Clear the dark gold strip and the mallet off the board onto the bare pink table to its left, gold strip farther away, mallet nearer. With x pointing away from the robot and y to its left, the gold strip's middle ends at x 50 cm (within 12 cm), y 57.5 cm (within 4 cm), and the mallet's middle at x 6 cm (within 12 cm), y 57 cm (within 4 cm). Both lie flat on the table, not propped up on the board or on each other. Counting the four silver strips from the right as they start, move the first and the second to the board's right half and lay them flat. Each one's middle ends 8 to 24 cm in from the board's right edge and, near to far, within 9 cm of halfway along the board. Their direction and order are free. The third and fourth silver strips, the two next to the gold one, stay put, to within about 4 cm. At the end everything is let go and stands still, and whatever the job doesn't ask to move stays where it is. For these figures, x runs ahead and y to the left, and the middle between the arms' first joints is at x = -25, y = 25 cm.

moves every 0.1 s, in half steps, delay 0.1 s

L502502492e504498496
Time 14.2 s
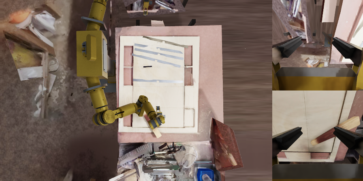C588 R538978211500600500501500400092e507931244 L515980445497600499499499400092e491932483

L510504468498504502500e514494488
L518508438494510506500e526488474
L525512414494512506500e538480462
L529514396494512506500e546472452
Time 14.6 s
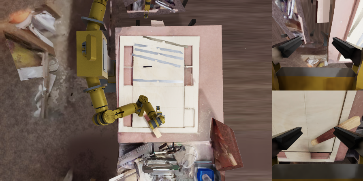C588 R538978211500600500501500400092e507931244 L518981436495600496493496400092e495930479

L535514384496514506500e552464442
L541516380498514504500e554456434
L547518382498512500500e552450432
L553518392502510496500e548444430
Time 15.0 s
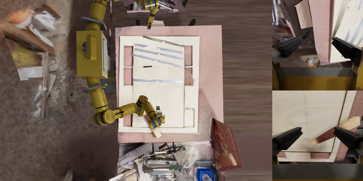C588 R538978211500600500501500400092e507931244 L525985411491599493483491402092e505922468

L561516404504508492500e545438428
L567514416504504488500e536438430
L572512433506502486500e528442434
L572508449506502486500e522446440
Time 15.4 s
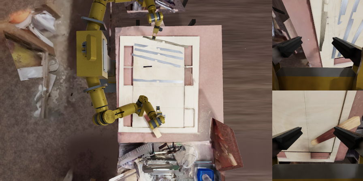C588 R538978211500600500501500400092e507931244 L537989390496600495477494403092e513911454

L566504462506500486500e516452450
L556500476506500488500e510464462
L536498488504500492500e506478478
L516500496e502492492
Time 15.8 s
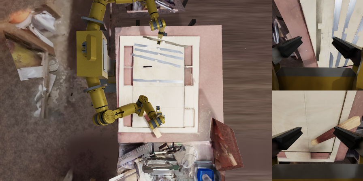C588 R538978211500600500501500400092e507931244 L549990383504600498475500403092e517903445

L506500500
hold
hold
L504502502
L504502502
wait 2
L498518500e498506504
L490552498500502500500e496518506
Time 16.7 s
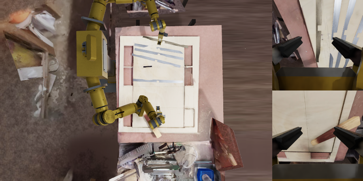C588 R538978211500600500501500400092e507931244 L550990382505600499476500403092e517902444

L484560500e496522508
L488534504e498512504
L496508502
hold
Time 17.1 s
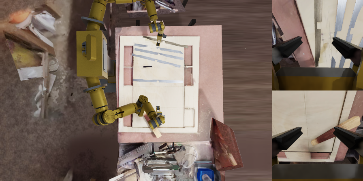C588 R538978211500600500501500400092e507931244 L548999382505600499475500403092e516905444

hold
hold
L500502500500502500460
L500504502498502502460
L498504500498500502460
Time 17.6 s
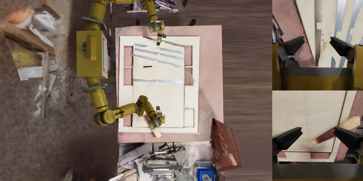C588 R538978211500600500501500400092e507931244 L548999382505600499474500403072e516905444

L498504500500500500460
L498504500500502500474
L498504500500502500488
L498506500
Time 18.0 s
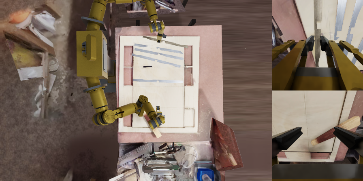C588 R538978211500600500501500400092e507931244 L548999382505600498474499403019e516905445

L498506500
L498504500
hold
L500504500
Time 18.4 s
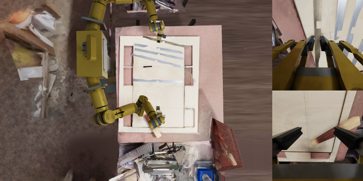C588 R538978211500600500501500400092e507931244 L548999382505600498474499403018e516906445

L500506500
L500506500
L500504500
L500504500
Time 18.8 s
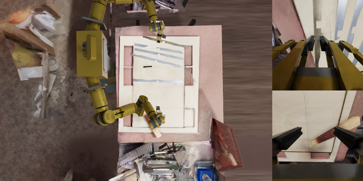C588 R538978211500600500501500400092e507931244 L548999382505600498474499404018e516906445

L500506500
L500506500
L498504500
L500500500
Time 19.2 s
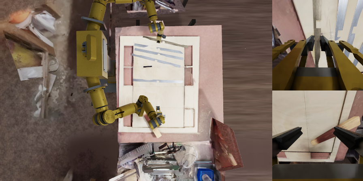C588 R538978211500600500501500400092e507931244 L548999382505600498474499404018e516906445

hold
L498500500
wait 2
L500502500
L500502500500500500487
L500500500500500500487
L500498502500500500493
L500498502
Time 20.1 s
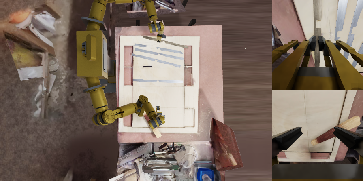C588 R538978211500600500501500400092e507931244 L548999382505600498474499403008e516906445

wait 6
L500496500
L500494500
L502486498
L500478498
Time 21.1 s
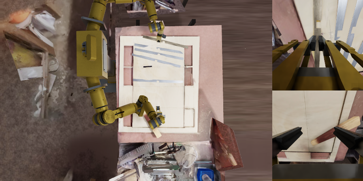C588 R538978211500600500501500400092e507931244 L548999382505600498474499404008e516906445

L502474500
L502474500
L502482498
L502488498
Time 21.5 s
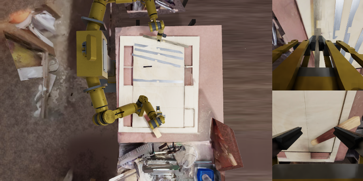C588 R538978211500600500501500400092e507931244 L548996382505600498474499404008e516903445

L500494500
hold
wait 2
L506500500e500500498
L518502504500496500500e500500494
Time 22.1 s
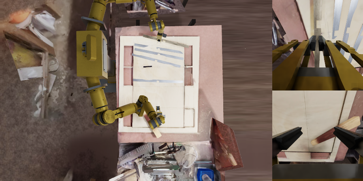C588 R538978211500600500501500400092e507931244 L548995382505600498473499404008e517902445

L534502508500494500500e500500490
L550502514500492500500e502498484
L560502518500490500500e502498480
L568502524500488500500e502498476
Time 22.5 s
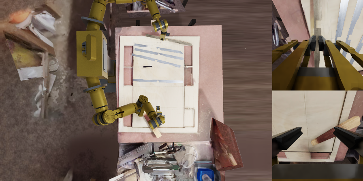C588 R538978211500600500501500400092e507931244 L556995385505600499478500402008e517902443

L570504532500486500500e502498474
L568504538500486500500e500498474
L564502544500486500500e500498472
L558502546500486500500e500496472
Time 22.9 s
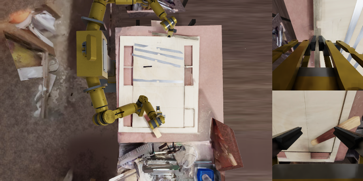C588 R538978211500600500501500400092e507931244 L571996393505600499487500401008e517902439

L550502546500488500500e500496474
L540500544500488500500e500498478
L530502540500490500500e500498482
L520502528500494500500e500498486
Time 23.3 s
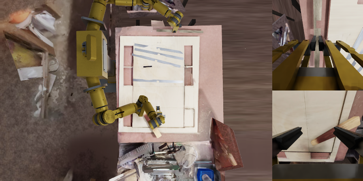C588 R538978211500600500501500400092e507931244 L581996403505600499496500400008e517902434

L512500516e500500492
L504500506e500500496
hold
hold
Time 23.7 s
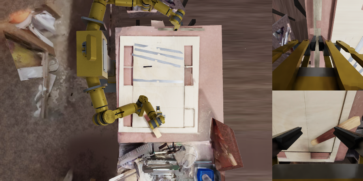C588 R538978211500600500501500400092e507931244 L583996406505600499498500400008e517901432

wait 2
L500504500
L502508500
L500518500
L500524500500498500500
L498526500
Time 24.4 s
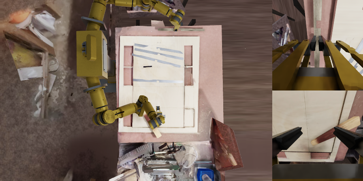C588 R538978211500600500501500400092e507931244 L583999405505600499498499400008e517902432

L498528500
L500524500
L498518500
L498512498
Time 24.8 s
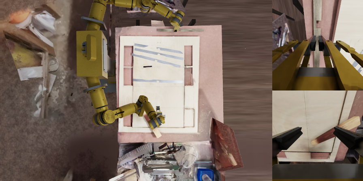C588 R538978211500600500501500400092e507931244 L583999406505600499499499400008e516905430

L500510500
L500506500
L498506500
L500504500502500500525
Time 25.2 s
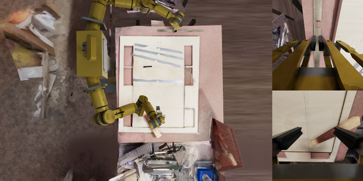C588 R538978211500600500501500400092e507931244 L583999405505600499499499400008e516906429

L500500500502500500525
L500500498500500500517e502500512
Le502502516
L502498506e500504514
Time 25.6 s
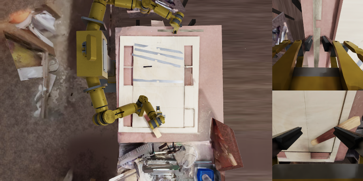C588 R538978211500600500501500400092e507931244 L583999405505600500499500400032e516906428

Le500504514
Le500504512
L500486500e502496518
L500470500e504488524
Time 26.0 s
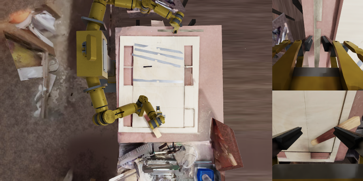C588 R538978211500600500501500400092e507931244 L584999405505600500499500400032e516905429

L480460496500504500540e506488556
L458454488500508502540e505488576
L444446486500512504540
L436438486502512504527
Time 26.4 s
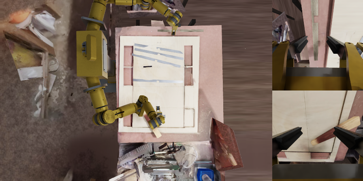C588 R538978211500600500501500400092e507931244 L576997403503600500495500400069e517903438

L434434482500514502515
L434434482500514504506
L434434482500512504500
L434434480500512502500
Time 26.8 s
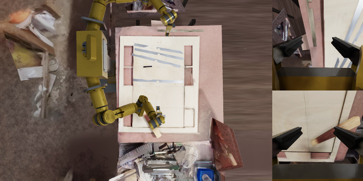C588 R538978211500600500501500400092e507931244 L561984400500600501486501401090e517898446

L434434482502514504500
L434434480502514504500
L434434478500514502500
L432434478500514504500
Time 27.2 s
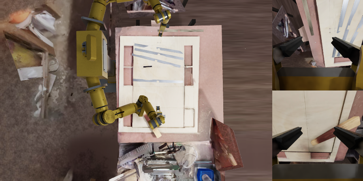C588 R538978211500600500501500400092e507931244 L546970396496600503477502403090e517892448

L442442480500512504500
L452450482500510502500
L476472490
L498492496
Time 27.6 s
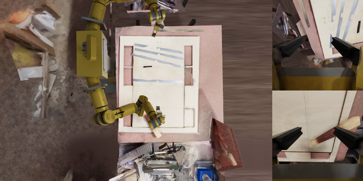C588 R538978211500600500501500400092e507931244 L534959392493600503469501405090e517887447

hold
hold
R500502496500502500500e502500496
R502510484500510504500e506502484
R502518468502520508500e510504466
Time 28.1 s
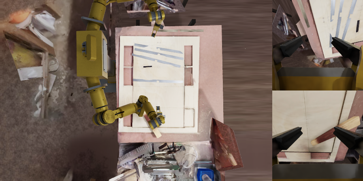C588 R538978210499600500499500400092e507931242 L534958392494600503469501405090e517886446

R500526454504526510500e514506450
R498532442504534512500e514508436
R496534434504540514500e515508424
R495534428504544514500e515504416
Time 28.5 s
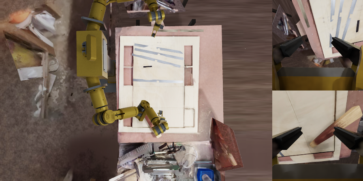C588 R539984201492600504475502403092e510932232 L534958392494600503469501405090e517886446

R493532426506548514500e513500412
R491528428508550514500e509496408
R491524430508550514500e505492408
R490518436508548514500e503488412
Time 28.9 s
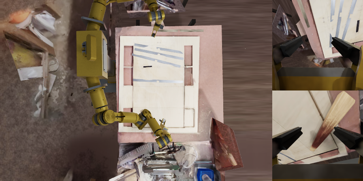C588 R538991187484598514441502419092e512932214 L534958392494600503469501405090e517886446

R490510444508544510500e499486420
R492506454508538508500e497488430
R494504462506532508500e494486442
R494500472504524506500e496488458
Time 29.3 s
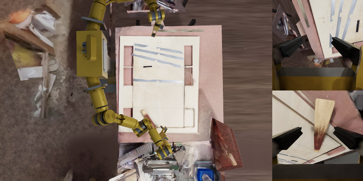C588 R537993177483595526419501442092e512930199 L534958392494600503469501405090e517886446

R496498484504512502500e498492476
R500500492e498496490
hold
hold
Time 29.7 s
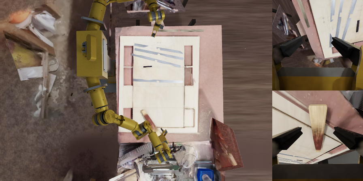C588 R536993174483594529414501448092e511928194 L534958392494600503469501405090e517886446

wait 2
R502508492
R506518486498502500500
R504516488
R502518494500500502490
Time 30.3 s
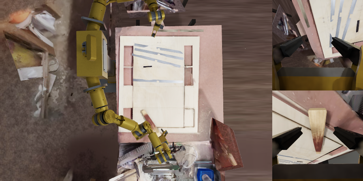C588 R537996172484595528414500449092e511929193 L534958392494600503469501405090e517886446

R502522494500500502490e488512484
R500520498500500500483e484518482
R492522494500500500490
R496512498500500500460
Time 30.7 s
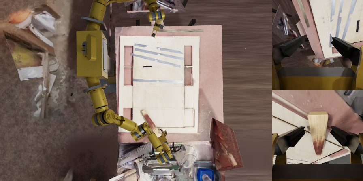C588 R538999172484594528414501449076e509930191 L534958392494600503469501405090e517886446

R498504500500500502460
R500500500500500500460
R500500500500500500460
R500502500500500500460
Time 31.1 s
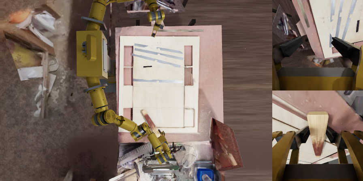C588 R537999171484595528414500450047e509931191 L534958392494600503469501405090e517886446

R500500500500500500460
R500488500
R500476500
R498464522500492500490
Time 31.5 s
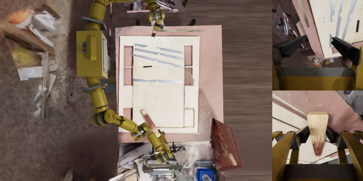C588 R537999172483594529414500450047e509931191 L534958392494600503469501405090e517886446

R496458546500482500490
R496450566500476498490e506508534
R495442576500474498490e508502542
R493440578498472500490
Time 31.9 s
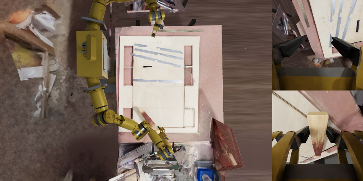C588 R535989182480594526421500438047e511930197 L534958392494600503469501405090e517886446

R495438582498472500490
R497438582500472498490
R503434596504472496490
R501444582502476498490
